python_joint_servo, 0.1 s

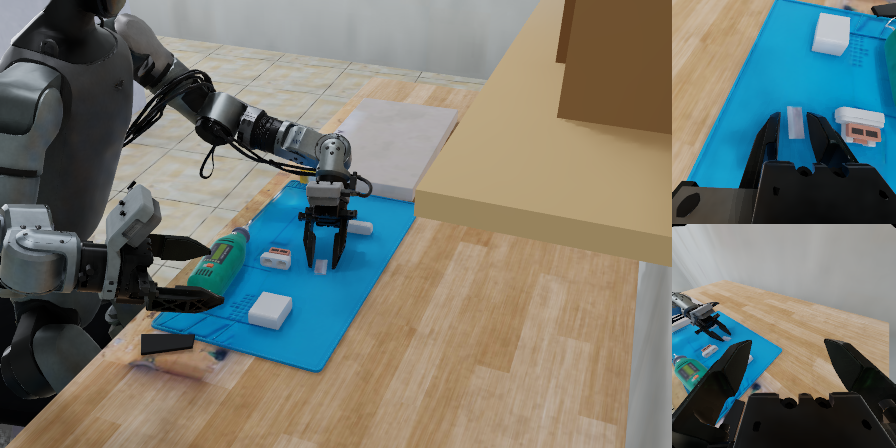R joints -9 -21 -57 -35 5 54 80, 242 -271 185, 87 40 -28, 40 -92 -6, 82. L joints -57 22 -22 47 8 1 -75, 323 26 14, -1 -74 -67, -100 1 1, 29. Camera 460 -918 648, -10 85 -51, 99 12 0
right.servo_j([-0.162, -0.361, -1.003, -0.616, 0.095, 0.947, 1.393])
right.gripper.move(0.082)
left.servo_j([-0.993, 0.392, -0.383, 0.826, 0.148, 0.017, -1.304])
left.gripper.move(0.029)

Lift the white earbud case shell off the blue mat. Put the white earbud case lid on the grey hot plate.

right.gripper.move(0.080)
left.servo_j([-0.993, 0.392, -0.382, 0.827, 0.146, 0.015, -1.304])
left.gripper.move(0.031)
